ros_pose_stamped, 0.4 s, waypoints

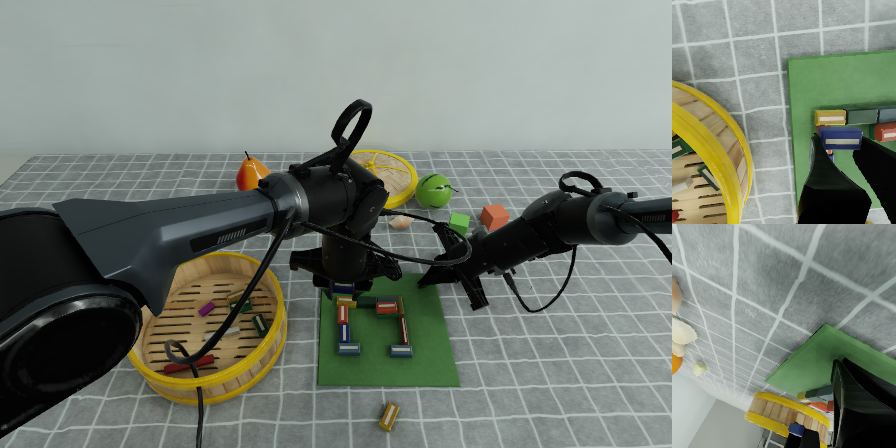R 382 -130 19, 10 60 -79, -89 -30 -34, 0. L 337 12 63, 15 0 -99, -11 -99 -2, 30. Camera 4 27 507, 73 -1 -68, -1 -100 0
right_pose: {position: {x: 0.3822, y: -0.1300, z: 0.0193}, orientation: {x: -0.796, y: 0.512, z: 0.128, w: 0.296}}
right_gripper: {position: 0.0000}
left_pose: {position: {x: 0.3371, y: 0.0119, z: 0.0629}, orientation: {x: -0.996, y: 0.054, z: -0.073, w: 0.006}}
left_gripper: {position: 0.0304}

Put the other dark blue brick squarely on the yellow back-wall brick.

right_pose: {position: {x: 0.3812, y: -0.1307, z: 0.0174}, orientation: {x: -0.796, y: 0.512, z: 0.129, w: 0.294}}
left_pose: {position: {x: 0.3446, y: 0.0040, z: 0.0496}, orientation: {x: -0.996, y: 0.027, z: -0.082, w: 0.009}}
left_gripper: {position: 0.0248}
